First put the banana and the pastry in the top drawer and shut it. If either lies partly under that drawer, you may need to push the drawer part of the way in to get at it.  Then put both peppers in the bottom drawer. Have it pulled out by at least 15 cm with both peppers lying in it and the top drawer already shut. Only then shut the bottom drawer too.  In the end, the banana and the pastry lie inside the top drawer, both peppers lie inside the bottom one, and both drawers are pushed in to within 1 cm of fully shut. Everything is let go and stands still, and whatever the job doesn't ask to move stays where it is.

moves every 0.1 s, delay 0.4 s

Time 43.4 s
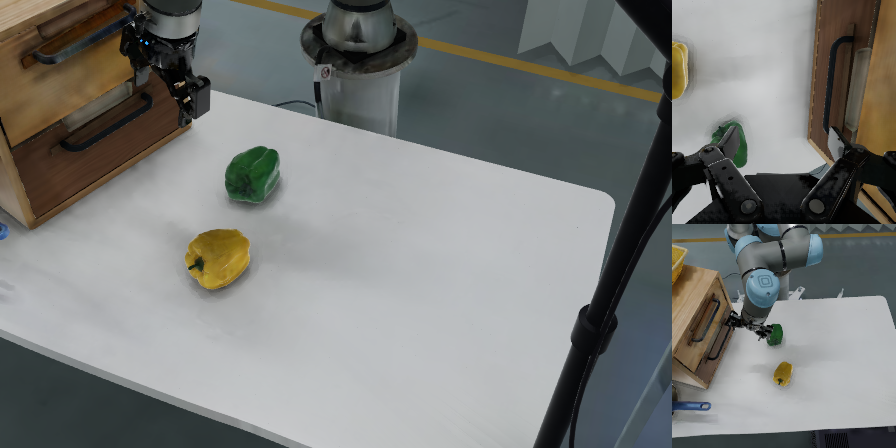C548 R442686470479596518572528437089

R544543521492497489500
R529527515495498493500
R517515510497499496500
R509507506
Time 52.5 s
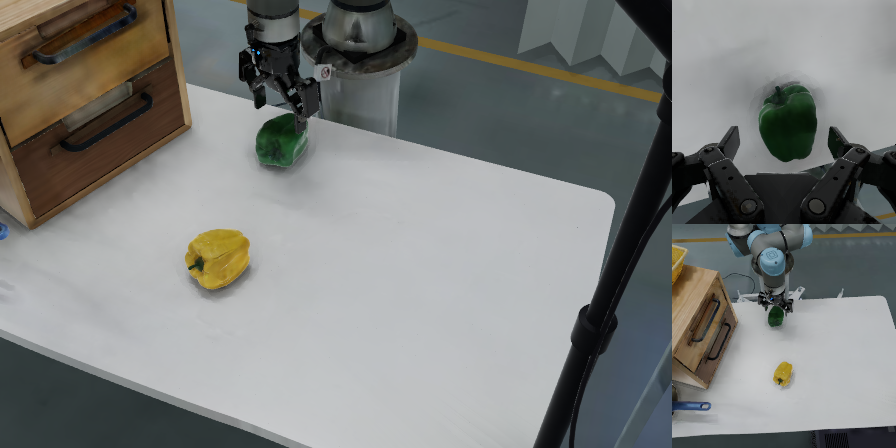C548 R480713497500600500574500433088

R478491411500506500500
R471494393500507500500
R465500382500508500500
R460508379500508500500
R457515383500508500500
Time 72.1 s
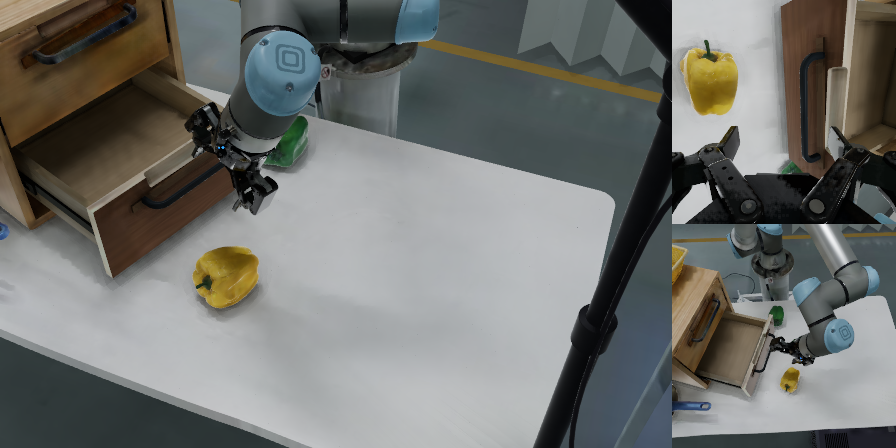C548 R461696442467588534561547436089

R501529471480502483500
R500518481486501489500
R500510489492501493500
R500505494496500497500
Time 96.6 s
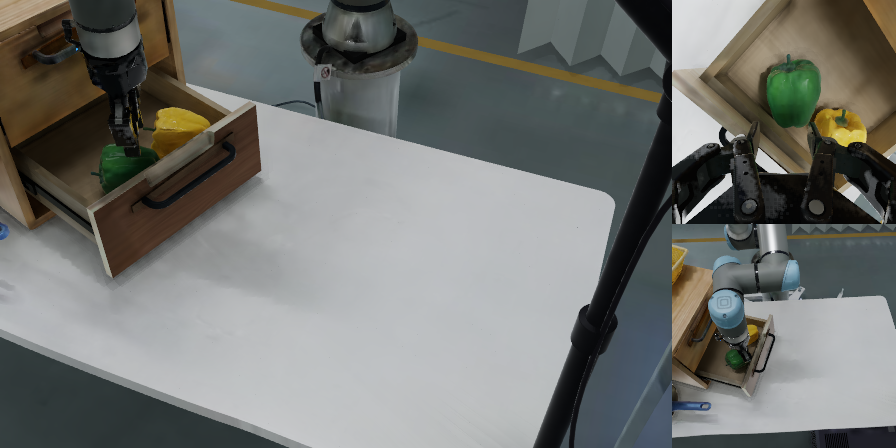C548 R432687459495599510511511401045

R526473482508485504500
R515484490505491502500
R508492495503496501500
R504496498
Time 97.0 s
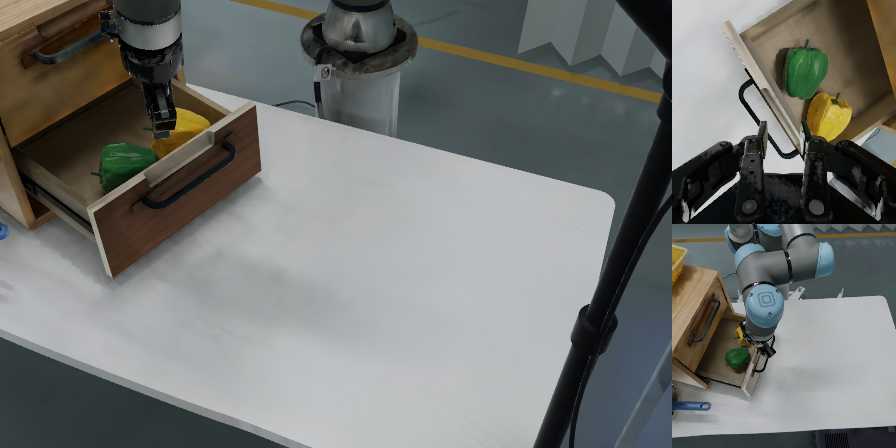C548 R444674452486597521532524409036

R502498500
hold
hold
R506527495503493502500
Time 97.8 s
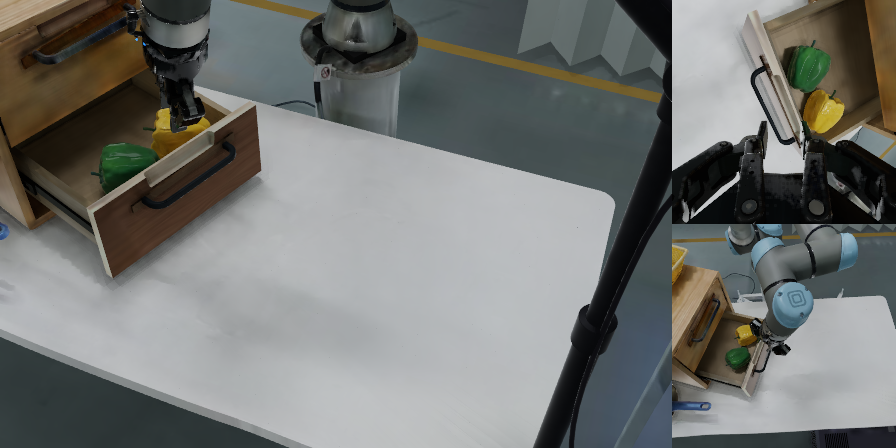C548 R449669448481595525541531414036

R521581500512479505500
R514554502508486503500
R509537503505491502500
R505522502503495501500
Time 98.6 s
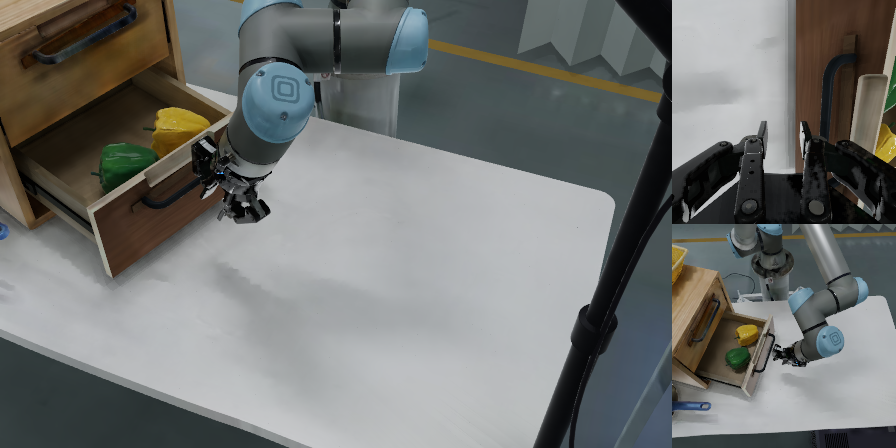C548 R459707444464587533563549440036

hold
hold
hold
hold
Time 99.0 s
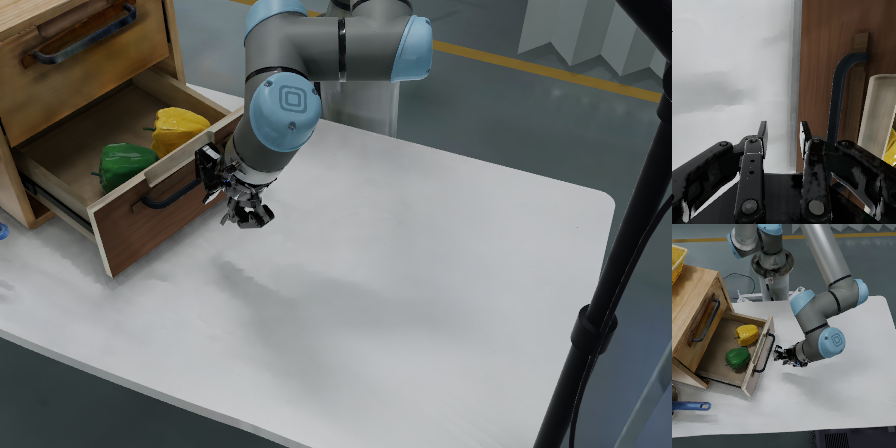C548 R459709445463586534564550442036

R496499503
R492500507
R488500511
R485499513
R483498515
R482498515
R481498516
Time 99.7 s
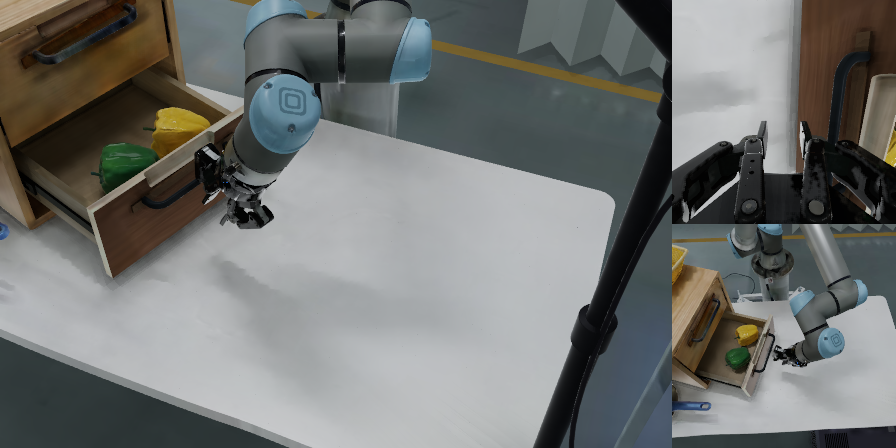C548 R459710445463586534564551443036

R480498517
R480498517
R481498516
R481497516
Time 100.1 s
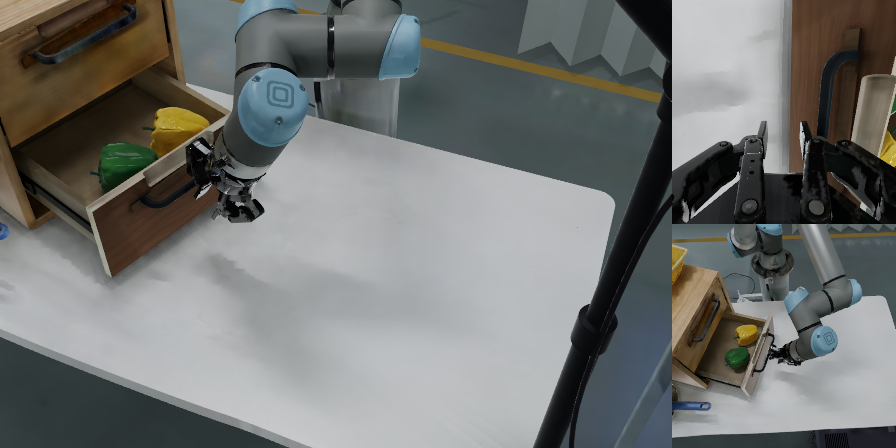C548 R455710449463586534564551443036

R481497516
R481497516
R480498517
R480498517
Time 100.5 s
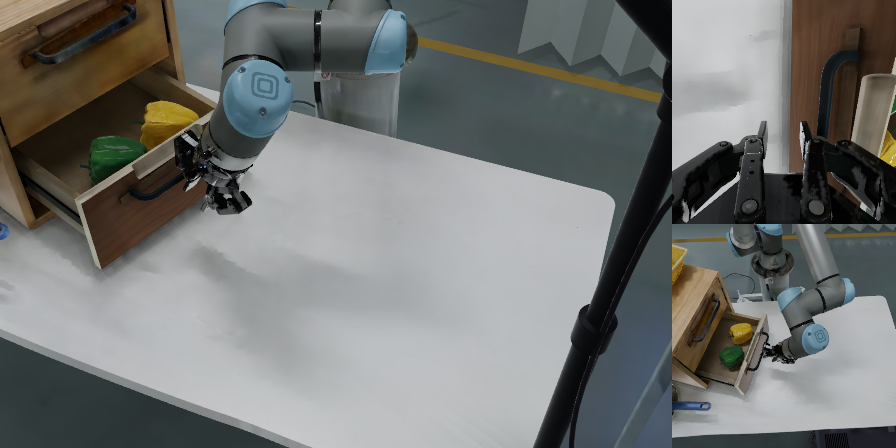C548 R451710453463586534564550443036

R480498517
R480498517
R481498516
R481498516
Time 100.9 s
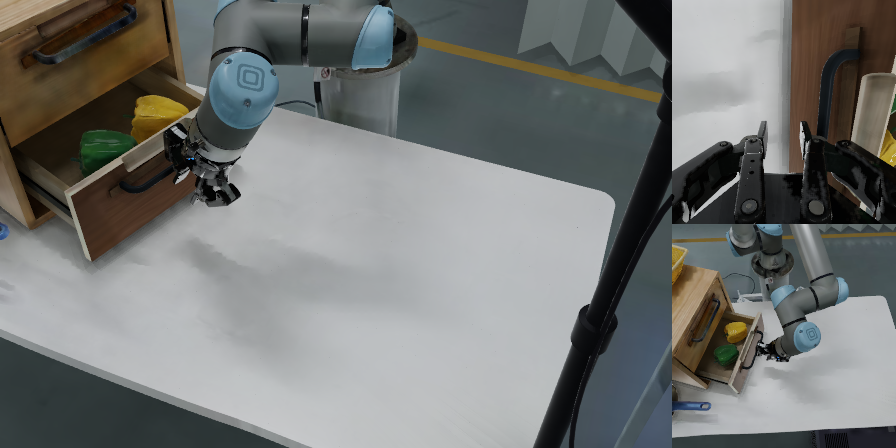C548 R447710456463586534564550443036

R481498516
R481498517
R480498517
R480498517
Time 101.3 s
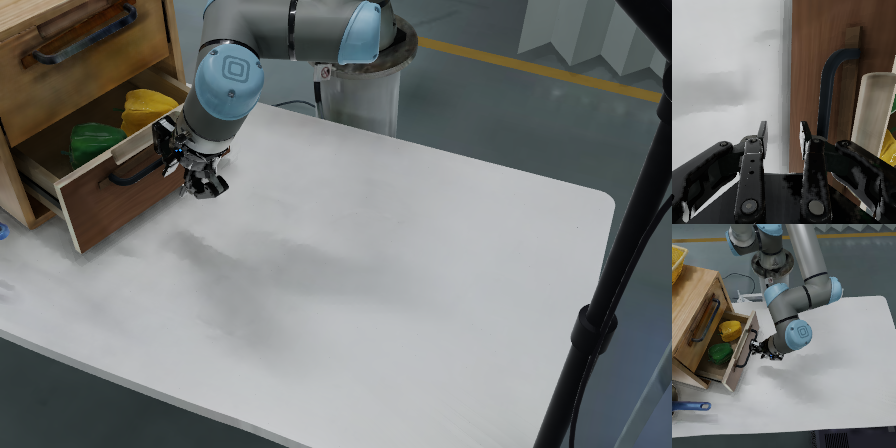C548 R442710460463586534564550443036

R480498517
R480498517
R481498516
R481498516
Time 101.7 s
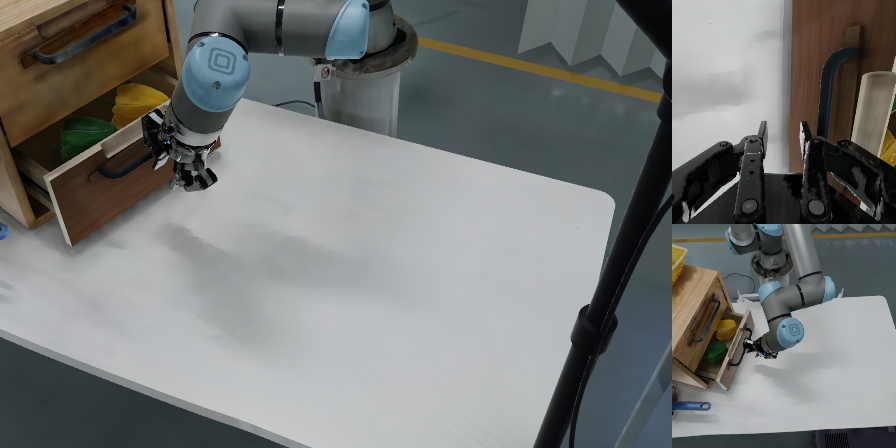C548 R438710464463586534564550443036

R481498516
R481498517
R480498517
R480498517
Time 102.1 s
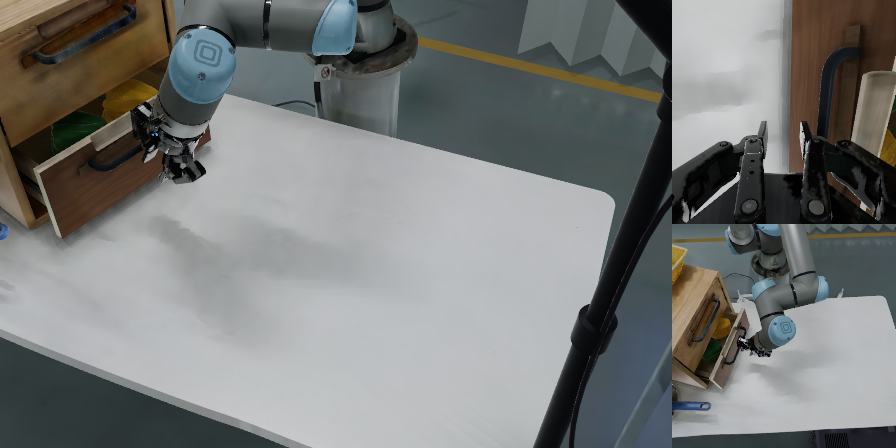C548 R433710468463586534564550443036

R480498517
R480498517
R481498516
R483498515
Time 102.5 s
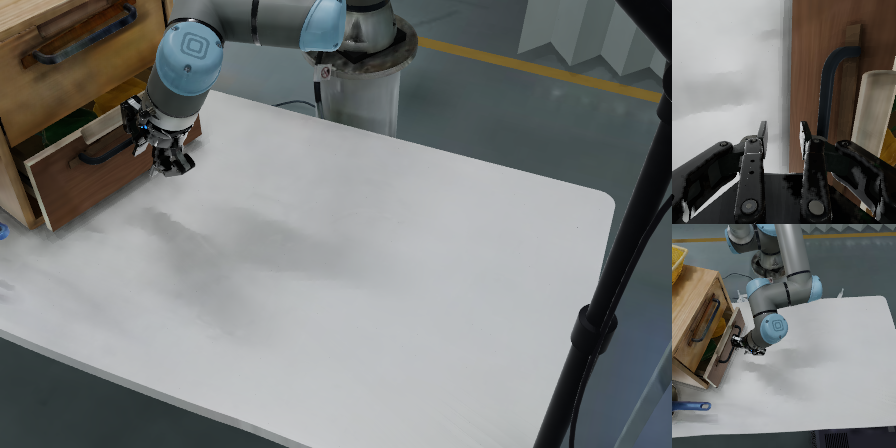C548 R429710472463586534564550443036

R485498513
R488498511
R490498508
R493498506
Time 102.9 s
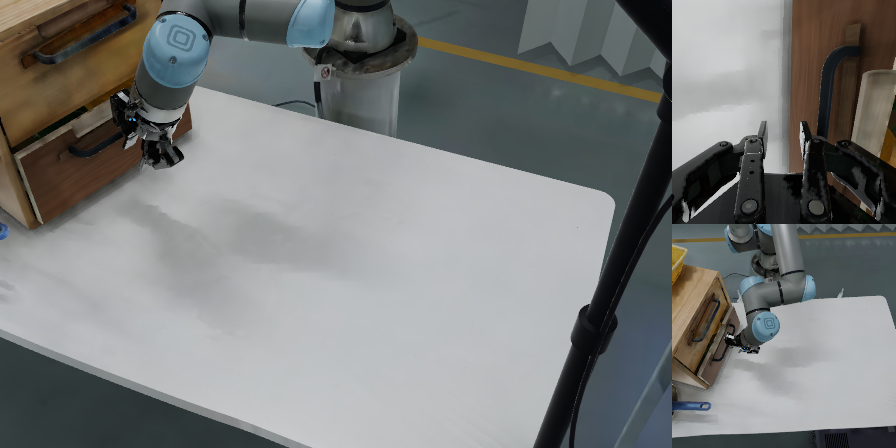C548 R425710476463586534564550443036

R495498504
R505492500
R514487497
R529476492499501500540
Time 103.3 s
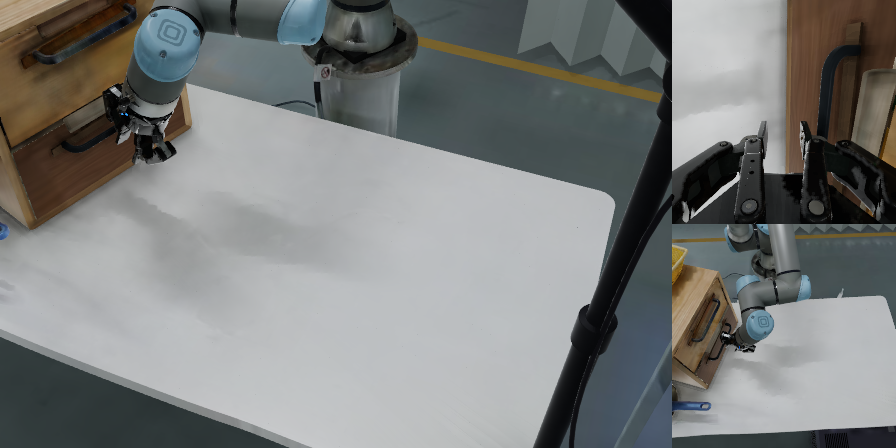C548 R422710479463586534564550443036

R542467487499501500540
R555459482499500500540
R564453479499500500540
R566452479499500500539
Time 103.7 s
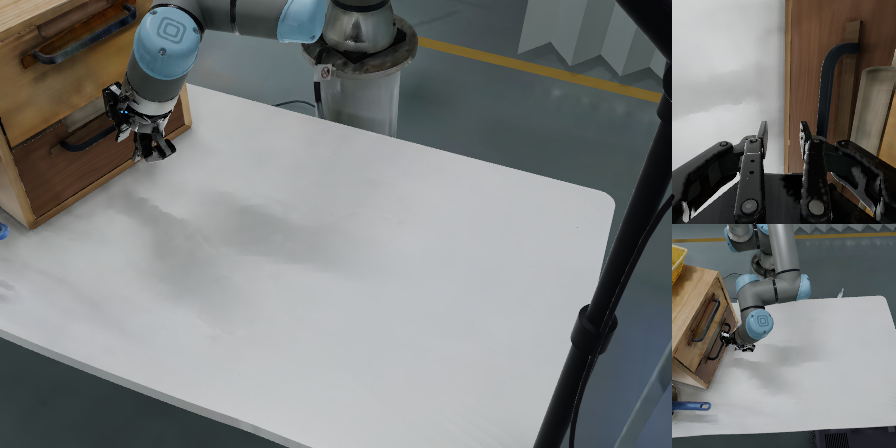C548 R422709479463586534564551443036

R566452480499500500524
R550463485500500500513
R534474490500500500513
R519484494
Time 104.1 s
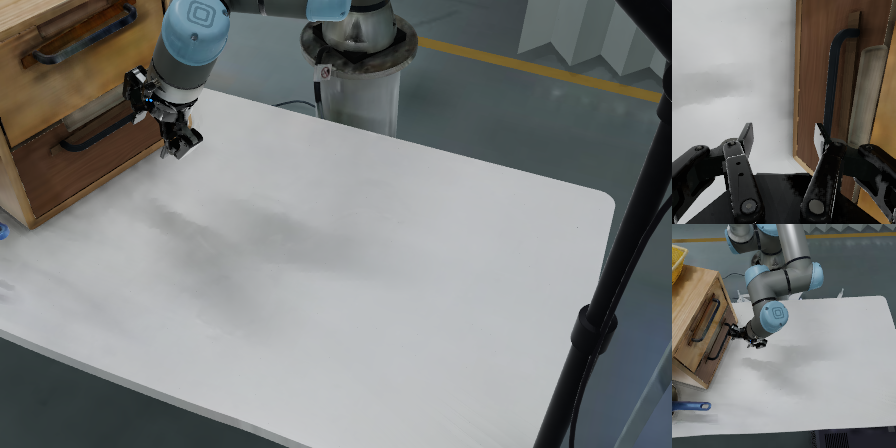C548 R434701475463586534564550442070

R509491497
R504495498
R502496499
R501497499
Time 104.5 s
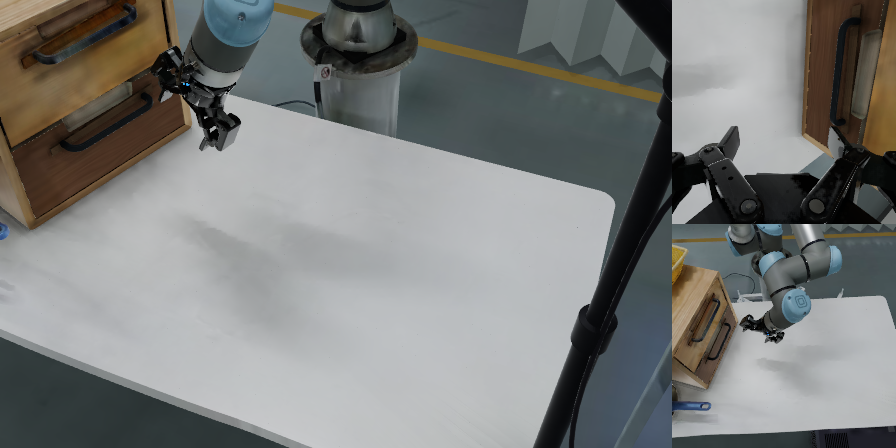C548 R447692471463586534564550442089

hold
hold
hold
hold
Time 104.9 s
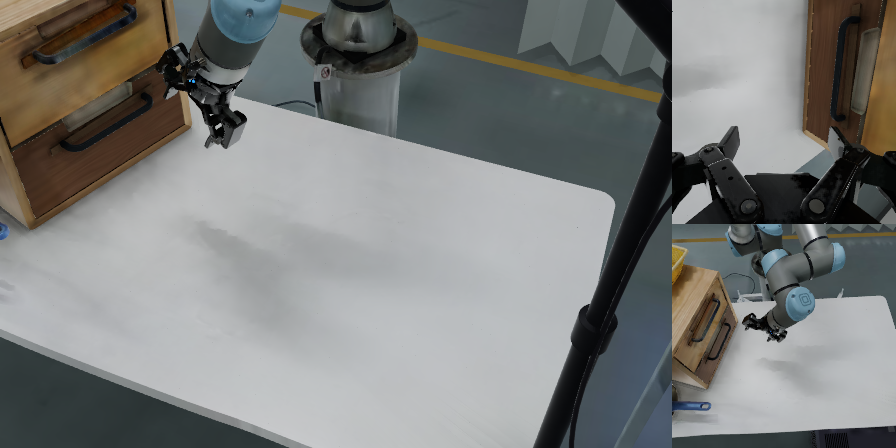C548 R448690471463586534564551442089

hold
hold
hold
hold
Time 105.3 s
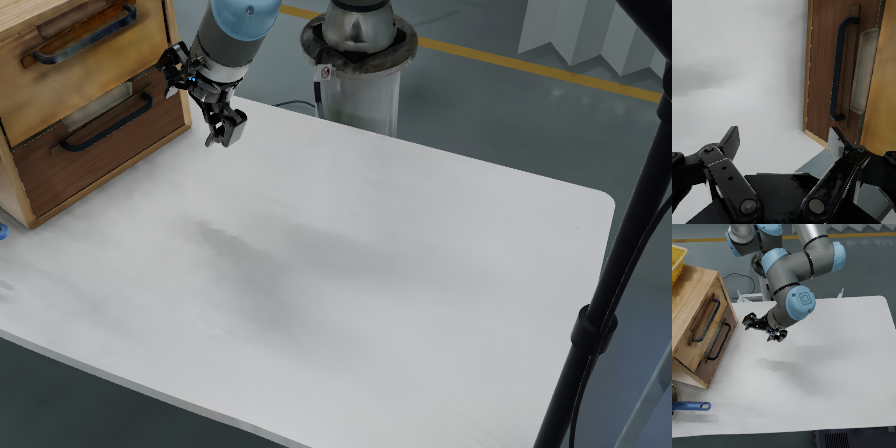C548 R449690471463586534564550442089

hold
hold
hold
hold
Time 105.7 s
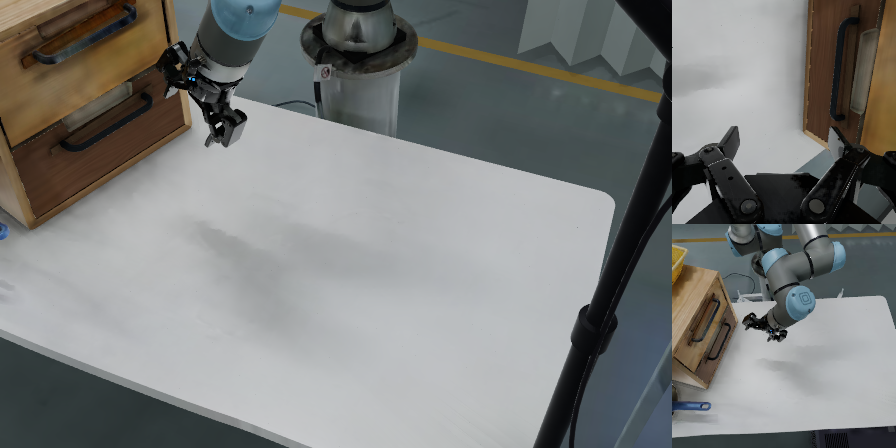C548 R449690471463586534564550442089

hold
hold
hold
hold
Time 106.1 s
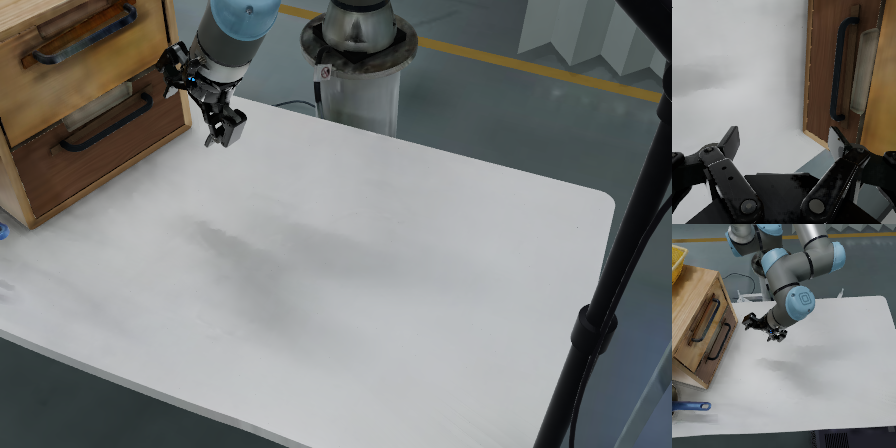C548 R448690471463586534564550442089

done
